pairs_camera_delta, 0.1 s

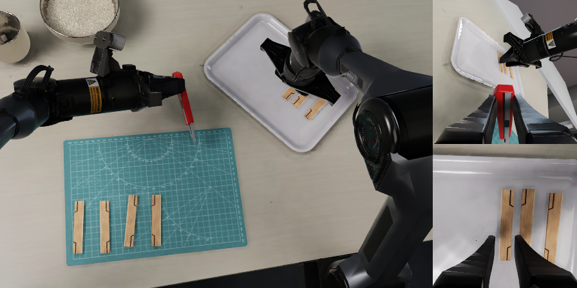R 151 -117 929, 8 16 98, 74 65 -16, 21. L -71 -99 817, 88 -15 46, 48 24 -84, 16. Camera 850, 10 -33 -94

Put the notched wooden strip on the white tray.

R: position x=-2 y=+4 z=-19 rotation rx=-0.8 ry=-2.0 rz=-4.4 | L: rotation rx=-0.1 ry=+0.0 rz=+0.1 grip=-16
